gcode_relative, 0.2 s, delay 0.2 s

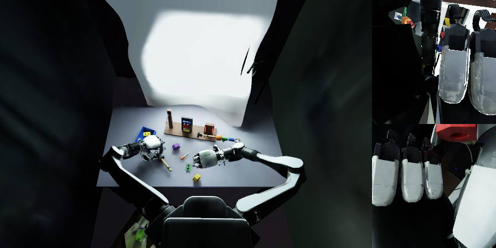R 287 -19 114, -37 19 -91, 24 -93 -29, 45, tips 42 111 74, 46 40 80, 22 79 11, 36 77 -2, 48 77 -19. L 362 249 25, -40 -49 -77, 75 -66 3, 25, tips 21 -98 80, 21 -47 81, 16 -73 18, 32 -72 8, 49 -71 -4. Camera -127 50 1248, 51 3 -86, 6 -100 0

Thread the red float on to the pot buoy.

T1 G91 G1 X0.6 Y20.3 Z4.8 A3.4 B-7.8 C1.1 S26.8
T2 G91 G1 X0.0 Y0.0 Z0.0 A0.0 B0.0 C0.0 S10.1
